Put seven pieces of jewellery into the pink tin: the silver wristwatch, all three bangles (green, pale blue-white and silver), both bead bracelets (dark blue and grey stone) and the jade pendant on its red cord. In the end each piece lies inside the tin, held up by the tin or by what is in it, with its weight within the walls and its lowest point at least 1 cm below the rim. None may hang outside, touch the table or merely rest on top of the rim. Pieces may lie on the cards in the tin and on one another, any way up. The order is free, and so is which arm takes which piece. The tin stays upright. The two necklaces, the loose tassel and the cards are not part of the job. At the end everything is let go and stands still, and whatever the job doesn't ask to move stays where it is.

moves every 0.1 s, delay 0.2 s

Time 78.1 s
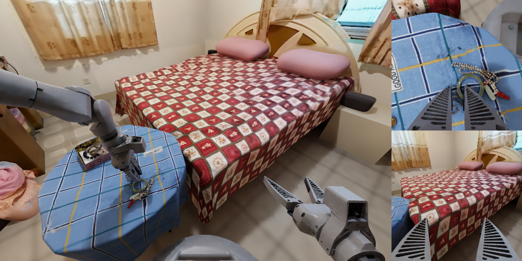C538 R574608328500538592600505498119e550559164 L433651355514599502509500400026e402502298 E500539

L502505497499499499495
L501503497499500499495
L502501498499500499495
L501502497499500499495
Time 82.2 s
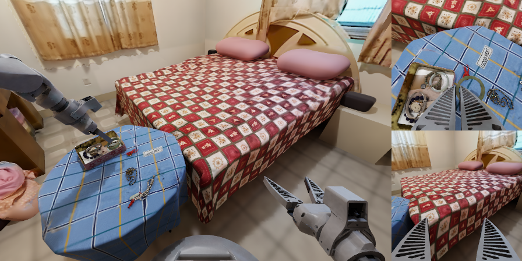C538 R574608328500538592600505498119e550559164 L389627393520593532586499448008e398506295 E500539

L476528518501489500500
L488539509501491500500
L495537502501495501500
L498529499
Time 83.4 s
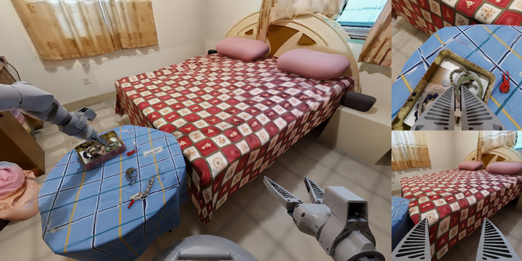C538 R574608328500538592600505498119e550559164 L377645401513592538594500467020e405523305 E500539

hold
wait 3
L500491500
L501481499
L508475485
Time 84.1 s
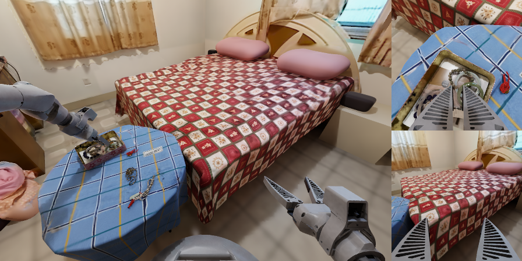C538 R574608328500538592600505498119e550559164 L378644401514592538594500467020e404520303 E500539

L516474471498500501500
L528480456495500501500
L536488448494501502500
L542495442492501502500
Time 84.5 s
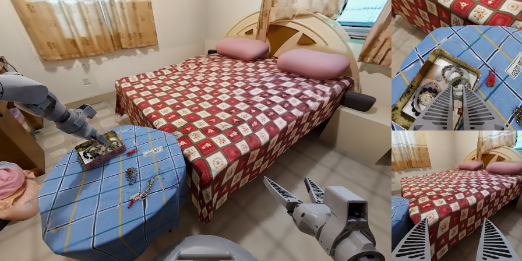C538 R574608328500538592600505498119e550559164 L384637390511593534594501467020e396511294 E500539

L543496441491500502500
L542499440490501503500
L542500440490501503500
L541501440490501503500
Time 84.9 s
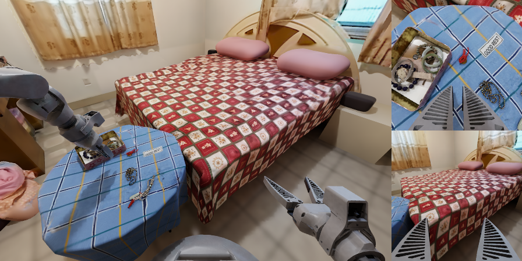C538 R574608328500538592600505498119e550559164 L401637366507597522594500466020e389504282 E500539

L540502439489502503500e503487498
L540502440490502503500e506485502
L541497449493502504500
L537502455495502503500
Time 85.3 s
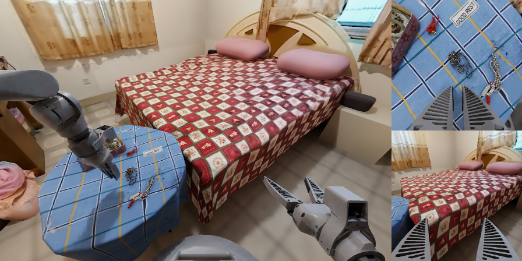C538 R574608328500538592600505498119e550559164 L417638339503600505594499466020e388502279 E500539

L531508459496501502500
L519512473497500501500
L510515487
L503511494
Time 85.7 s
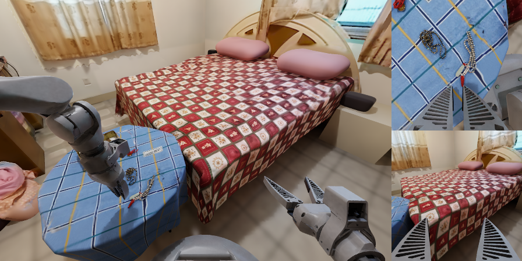C538 R574608328500538592600505498119e550559164 L429640324500600500594500465020e389500281 E500539

L500505497
L499502499
L499502500
L499502499
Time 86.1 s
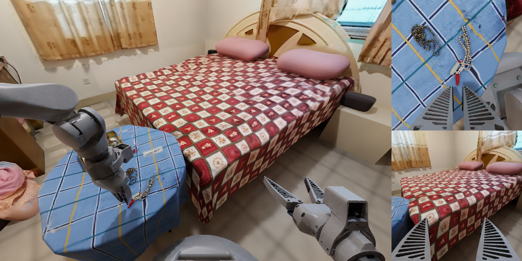C538 R574608328500538592600505498119e550559164 L431643322500600499594499465020e390501282 E500539

L499501499
hold
hold
hold
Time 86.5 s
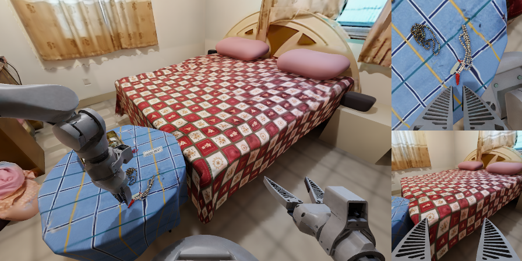C538 R574608328500538592600505498119e550559164 L430643322500600499594500465020e391501283 E500539

L501508506
L503516512
L503520509
L502521503
L502516500
L501512500
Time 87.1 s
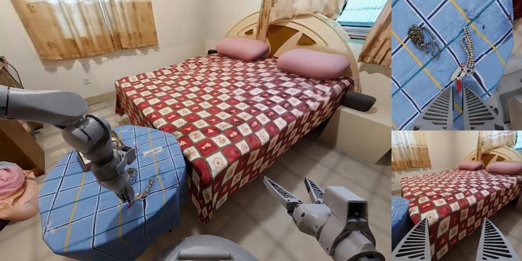C538 R574608328500538592600505498119e550559164 L431650325500600499594500465020e393503287 E500539

L501507501
L502505502
L502503502
L501501501
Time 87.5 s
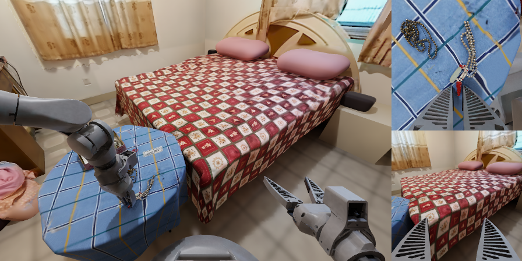C538 R574608328500538592600505498119e550559164 L431654325500600499594500465020e394505289 E500539

L501500502
L502499502
L501499502
L501499502
L501500501
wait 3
L500500500499500500495
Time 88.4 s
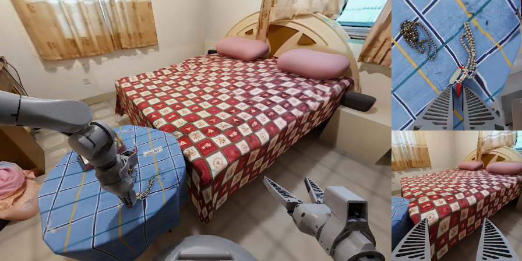C538 R574608328500538592600505498119e550559164 L431654325500600499594500465020e394505290 E500539

L501500500499500500495
L501500498499500500495
L501500498499499500495
L501500499499499500495
L499500500500500500495
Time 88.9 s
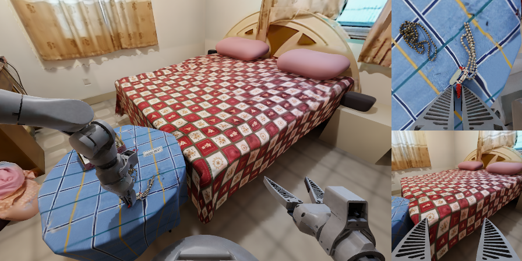C538 R574608328500538592600505498119e550559164 L432654325500600498594499465012e394505290 E500539

L499500500500500500495
L499500500500500500495
L500500501500500500495
L500500501500500500495
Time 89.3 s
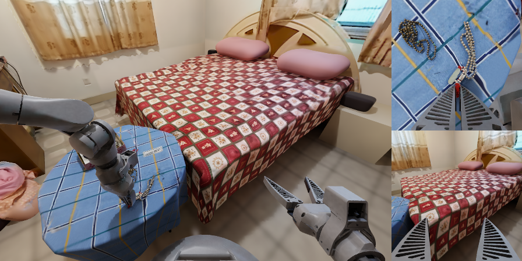C538 R574608328500538592600505498119e550559164 L431654325500600498594499465008e394505290 E500539

L500496500500500500507
L500493500
L501486500
L500481499
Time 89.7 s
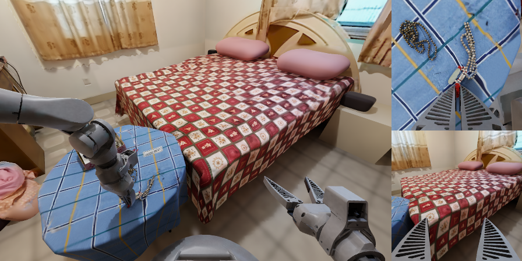C538 R574608328500538592600505498119e550559164 L431653326500600498594499465008e394504290 E500539

L500487500
L500495500
L501500498
L501500498
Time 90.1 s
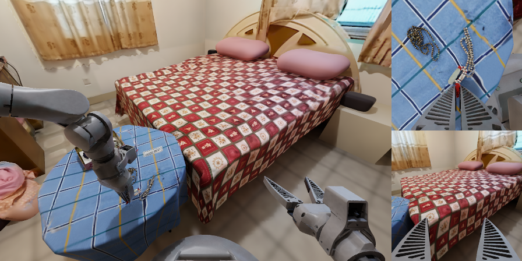C538 R574608328500538592600505498119e550559164 L431648326500600498594499465008e393502288 E500539

L501500498
L500500498
hold
hold
hold
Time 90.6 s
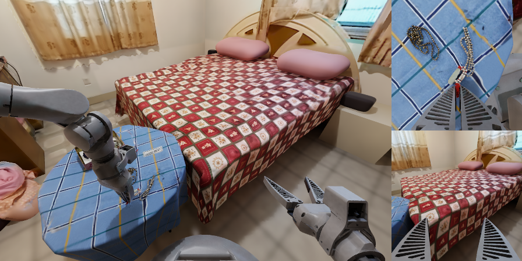C538 R574608328500538592600505498119e550559164 L431648326500600498594499465008e393501287 E500539

L500491499500499500500
L500481500501497500500
L496470505502495500500
L493464509503493499500
L480473522504491499500
L469484532505489499500
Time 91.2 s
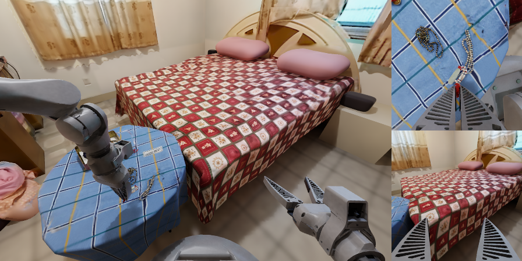C538 R574608328500538592600505498119e550559164 L430638325500600499596499472008e391499282 E500539

L456494540505484499500
L449498545506481500500
L445500547506479501500
L447501547507479500500
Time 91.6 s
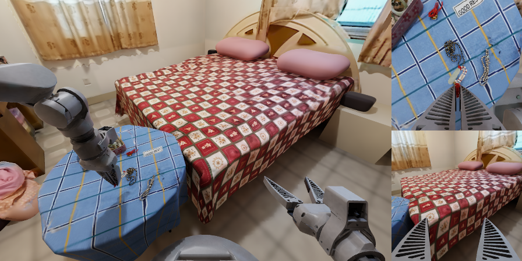C538 R574608328500538592600505498119e550559164 L415634340501600506600500492008e388499278 E500539

L448500547507478500500
L447501546506478501500
L447501547506480502500
L447502546505481503500
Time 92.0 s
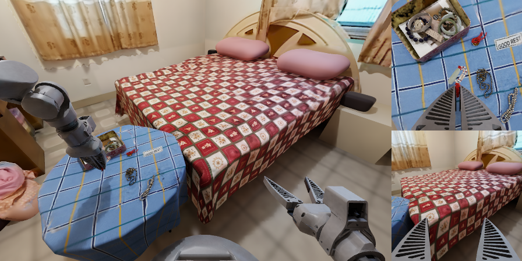C538 R574608328500538592600505498119e550559164 L394634358497599515597499523008e390501282 E500539

L450503543504483502500
L453505540504486502500
L466516527502491502500
L479526517501494502500
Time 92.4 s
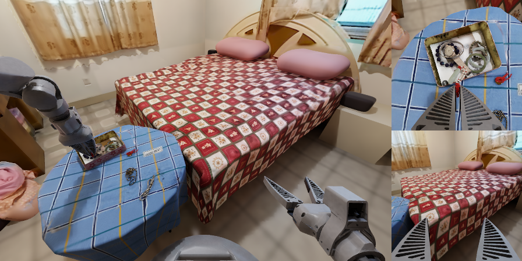C538 R574608328500538592600505498119e550559164 L374634376491597520589499546008e397504292 E500539

L491527507500497501500
L497524503
L501517502
L500511502
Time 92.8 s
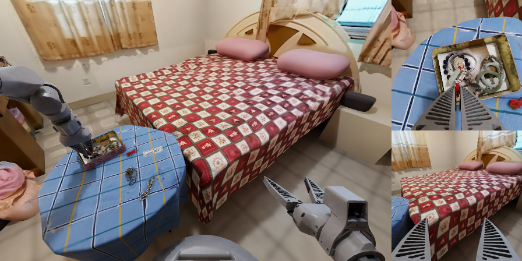C538 R574608328500538592600505498119e550559164 L368643380488597520586500551008e402511300 E500539

L500506502
L500505502
L500503503500500500514
L501502503500500500514
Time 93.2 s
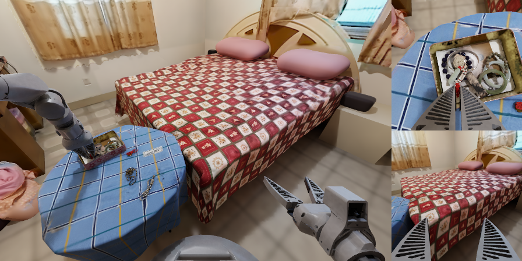C538 R574608328500538592600505498119e550559164 L368646380488597520586500551008e403513301 E500539

L502501502501500500509
L502501502
L499499502
L498499502
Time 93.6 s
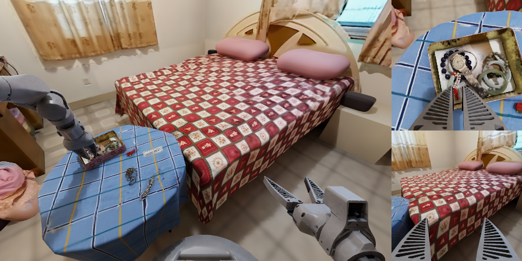C538 R574608328500538592600505498119e550559164 L369647380488597520586500551020e403514302 E500539

hold
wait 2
L501493500
L501485500
L500471498
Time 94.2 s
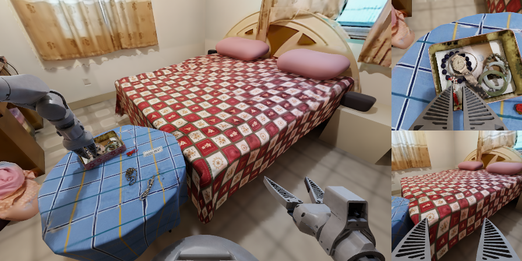C538 R574608328500538592600505498119e550559164 L369646381488597521586500551020e402512301 E500539

L500462496
L504463485500500499540
L507467474500499499540
L510478467501499499540
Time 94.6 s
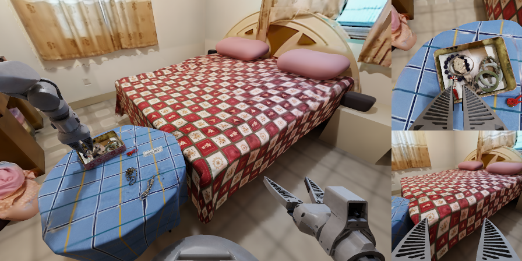C538 R574608328500538592600505498119e550559164 L369634378487597520586501550038e397506294 E500539

L512487466502499499525
L509493473501500499514
L507494484
L502497492
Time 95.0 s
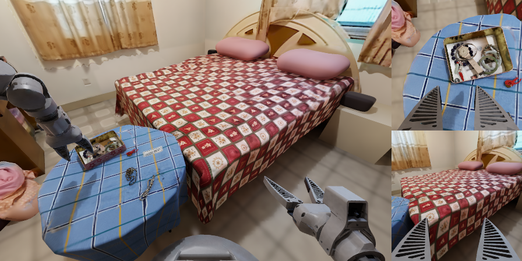C538 R574608328500538592600505498119e550559164 L373628364488597520586501551079e388502279 E500539

L501499496
L499500498
L499501498e502496501
L499501498
